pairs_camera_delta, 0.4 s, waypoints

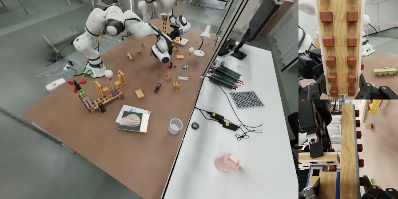R 121 -580 1258, -4 -70 71, -2 71 70, 76. L 158 -634 1250, -83 51 -23, -53 -59 61, 64. Camera 860, 6 -60 -80

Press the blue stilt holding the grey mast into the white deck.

R: position x=+2 y=-5 z=-3 rotation rx=+0.3 ry=+0.3 rz=-0.2 grip=-40 | L: position x=+0 y=+0 z=+0 grip=-40
